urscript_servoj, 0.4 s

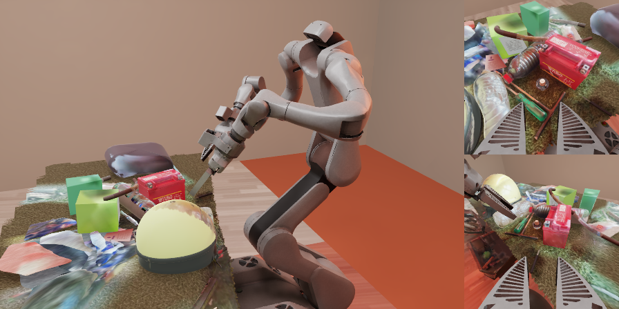R joints -89 -28 0 -158 43 -79 -8, 422 -68 128, 65 43 -62, 54 -84 -2, 55. L joints 31 68 42 -122 -95 62 25, 542 151 115, 48 -32 -82, -57 -82 -1, 64. Camera 982 1680 816, -33 -88 -34, -94 35 0
servoj([-1.5479, -0.4807, 0.0038, -2.7508, 0.7568, -1.3824, -0.1347]) # right
rq_move(137) # right
servoj([0.5340, 1.1809, 0.7253, -2.1354, -1.6651, 1.0791, 0.4306]) # left
rq_move(119) # left

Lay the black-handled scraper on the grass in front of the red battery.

servoj([-1.0435, -0.7151, -0.5241, -2.3799, 1.4764, -1.1706, -0.8726]) # right
rq_move(163) # right
servoj([0.5585, 1.2456, 0.6980, -2.1805, -1.6988, 1.0612, 0.4270]) # left
rq_move(117) # left
